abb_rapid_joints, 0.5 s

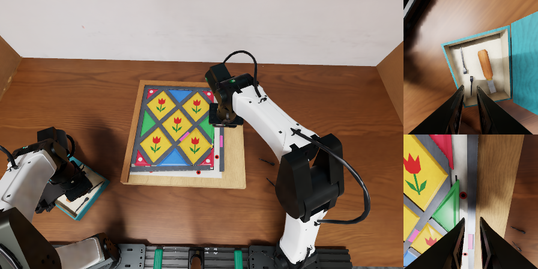R joints 27 117 98 -61 5 26, 401 -77 107, 19 0 -98, -3 -100 -1, 24. L joints 23 84 47 -57 -6 -110, 185 359 61, -10 10 -99, 71 71 0, 20. Camera 48 -1 751, 43 -1 -90, 1 -100 2
T_ROB_R: MoveAbsJ [27.0,117.1,98.2,-61.0,5.0,26.4], vmax, fine, tool0;
T_ROB_R: g_MoveTo 24.1;
T_ROB_L: MoveAbsJ [23.4,83.6,47.1,-56.9,-6.5,-110.3], vmax, fine, tool0;
T_ROB_L: g_MoveTo 19.8;

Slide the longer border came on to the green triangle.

T_ROB_R: MoveAbsJ [23.8,119.9,106.2,-70.4,2.1,23.6], vmax, fine, tool0;
T_ROB_R: g_MoveTo 15.1;
T_ROB_L: g_MoveTo 20.2;
